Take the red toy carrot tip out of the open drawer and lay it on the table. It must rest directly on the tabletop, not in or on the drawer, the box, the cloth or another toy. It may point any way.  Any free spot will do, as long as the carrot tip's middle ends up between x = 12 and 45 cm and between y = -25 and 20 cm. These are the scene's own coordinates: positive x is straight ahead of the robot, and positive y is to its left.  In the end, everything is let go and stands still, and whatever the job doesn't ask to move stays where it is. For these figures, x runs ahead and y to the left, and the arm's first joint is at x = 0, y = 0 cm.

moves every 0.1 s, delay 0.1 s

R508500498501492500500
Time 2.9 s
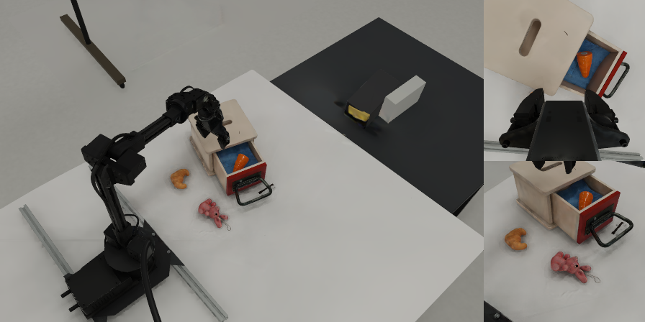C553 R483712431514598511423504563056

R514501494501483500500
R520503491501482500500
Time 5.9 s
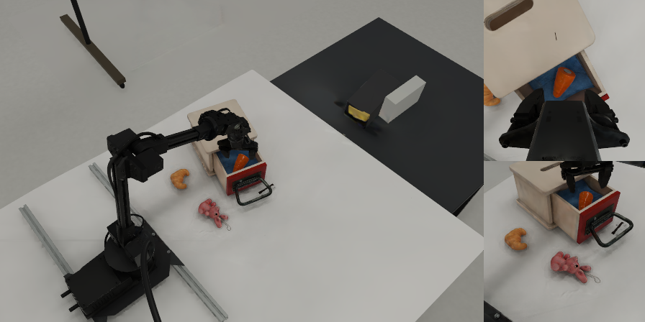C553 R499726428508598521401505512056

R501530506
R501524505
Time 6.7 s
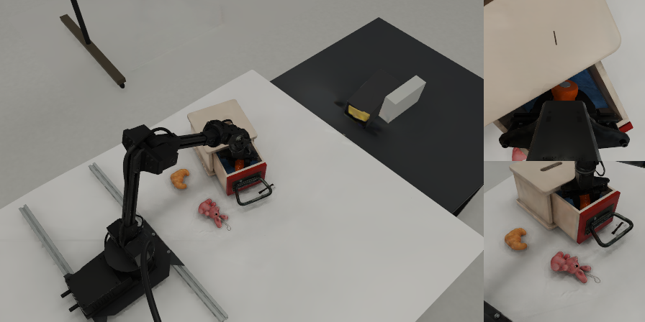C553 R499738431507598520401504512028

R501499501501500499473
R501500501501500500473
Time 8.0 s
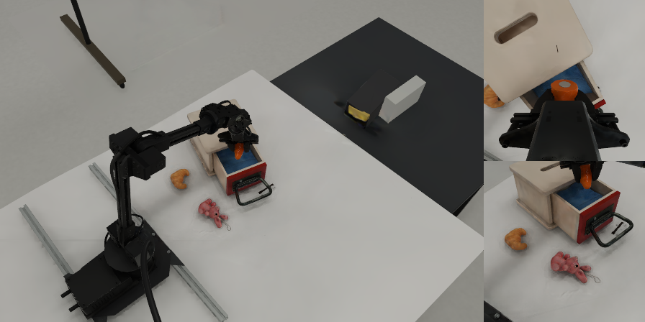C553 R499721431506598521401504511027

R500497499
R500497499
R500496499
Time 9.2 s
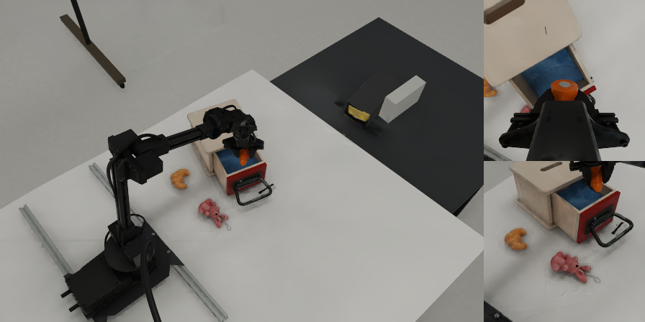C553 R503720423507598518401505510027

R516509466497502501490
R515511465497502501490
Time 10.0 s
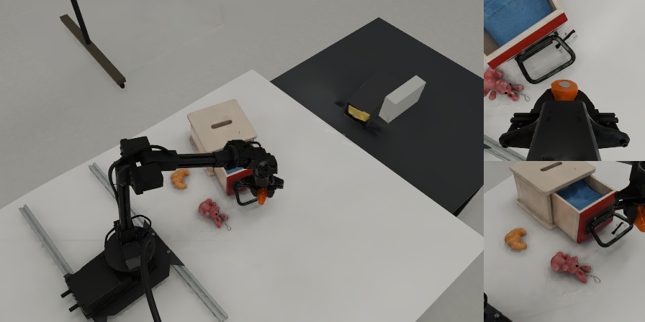C553 R514727398506599511401505510027

R511529473497501501490
R509532478497501501490
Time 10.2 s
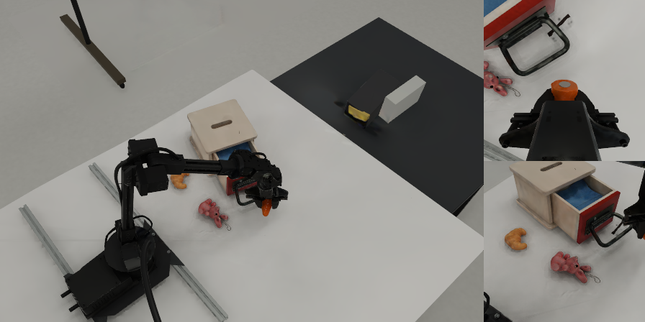C553 R517732393507599509401506510027

R507536480497501501490
R503529486497501502490
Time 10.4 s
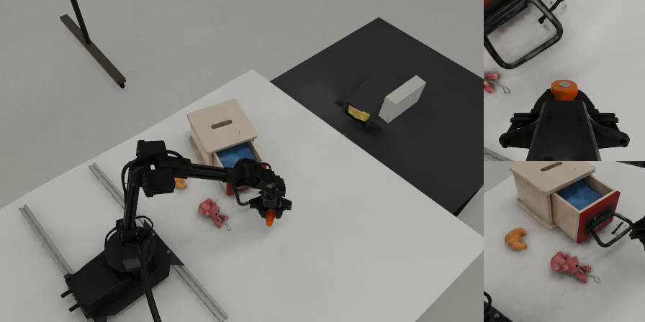C553 R519737389507600507401506511027

R501525492
R501525496
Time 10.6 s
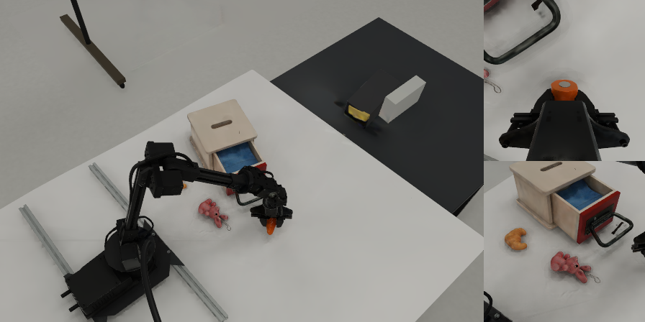C553 R519742387506600505401505511027

R500522497
R499516498
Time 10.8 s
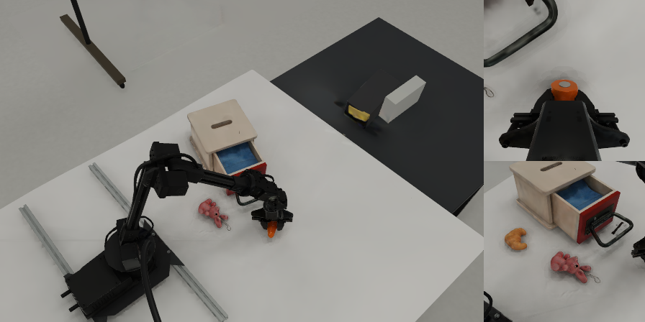C553 R520746387506600505401506511027

R499509498501500500523
R499505499501500500523
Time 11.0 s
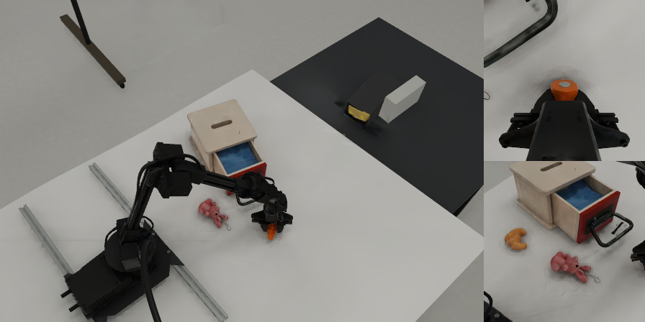C553 R520748387506600504401505510029

R500504498500501500519
R500504499
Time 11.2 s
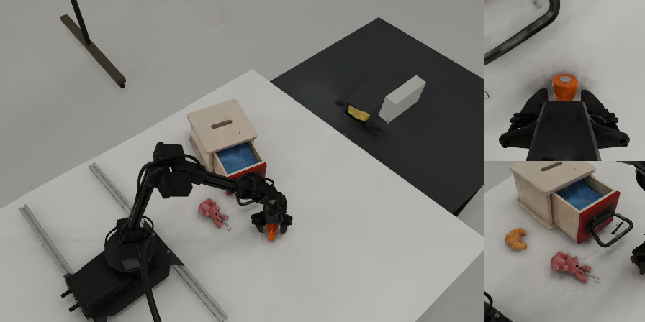C553 R520748386506600504401505509047

R500504499
R500504499
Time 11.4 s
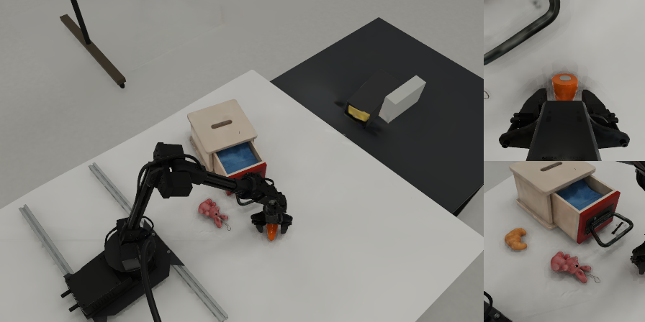C553 R520748386506600504401506509049

R500502499
R499492500
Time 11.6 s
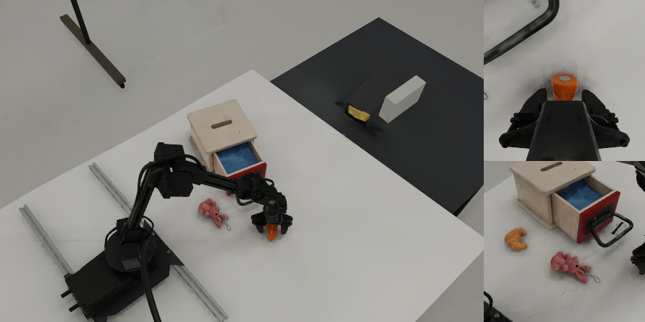C553 R520749386506600504401506510049

R500482500
R500467500
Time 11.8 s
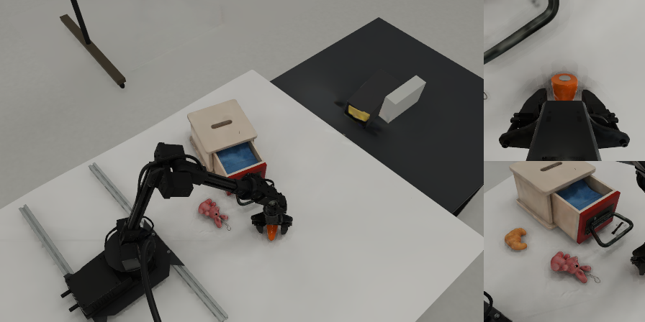C553 R520748386506600504401505510049

R500454500
R503452501
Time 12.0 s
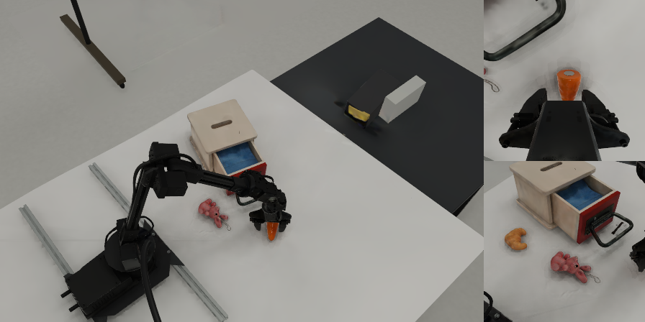C553 R518742386503600504400503509049

R502457500
R502474499
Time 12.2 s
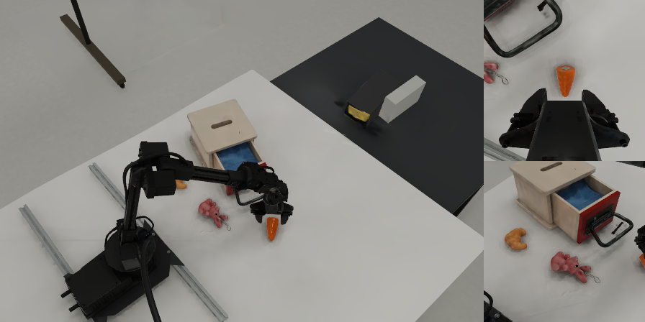C553 R519734386504600505401503510049

R501488499
R500497499
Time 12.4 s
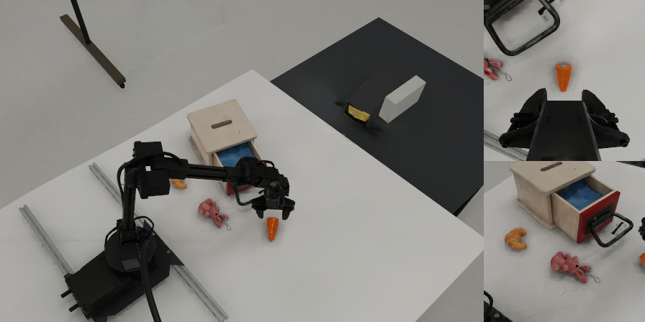C553 R519730386505600505401505510049

R499497499
R499497499
R499497499
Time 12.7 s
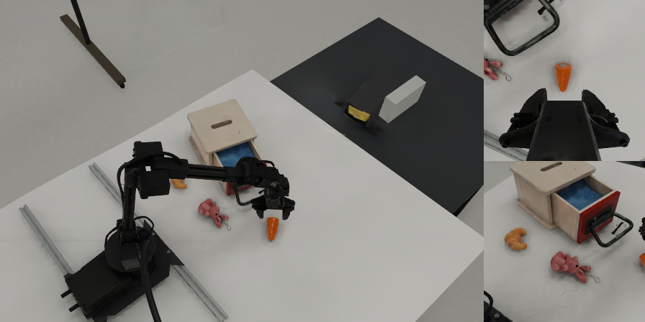C553 R519730386505600505401505510049

R500497499
R500498500
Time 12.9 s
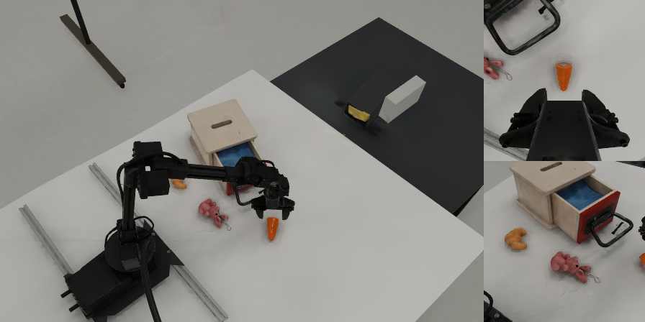C553 R519730386505600505401504510049

hold
hold
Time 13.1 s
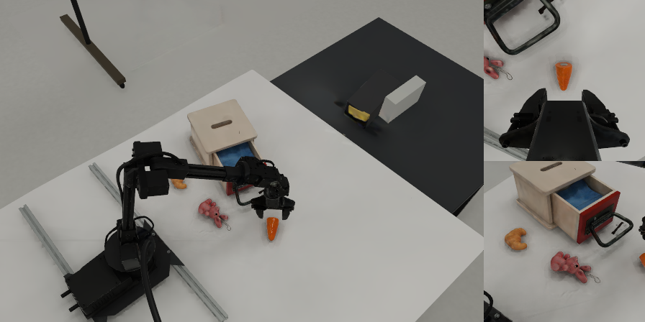C553 R519729386505600505401504510049

hold
hold
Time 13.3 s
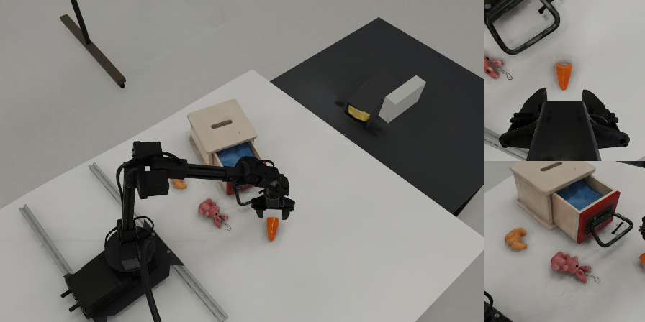C553 R519729386505600505401504510049

hold
hold
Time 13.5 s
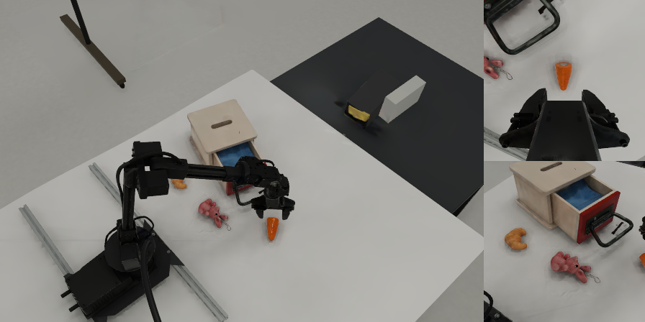C553 R519729386505600505401505510049

hold
hold
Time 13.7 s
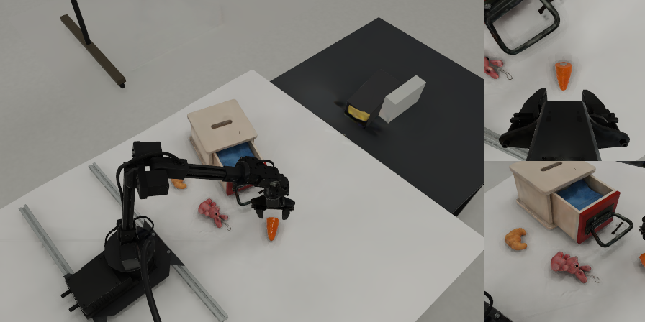C553 R519729386505600505401505510049

hold
hold
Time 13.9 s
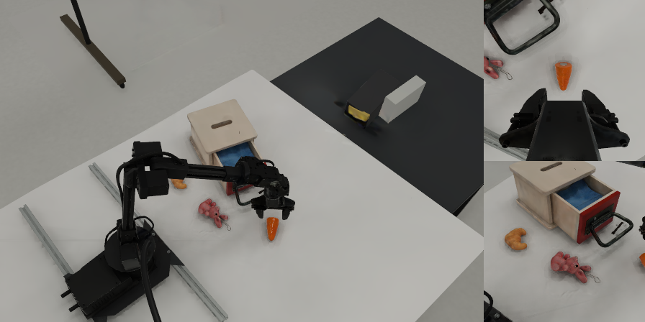C553 R519729386505600505401505510049

hold
hold
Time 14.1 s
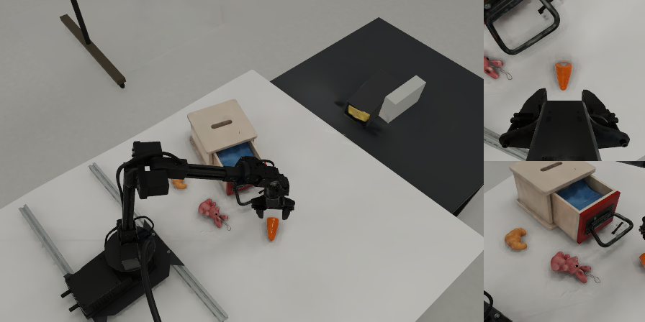C553 R519729386505600505401505510049

done
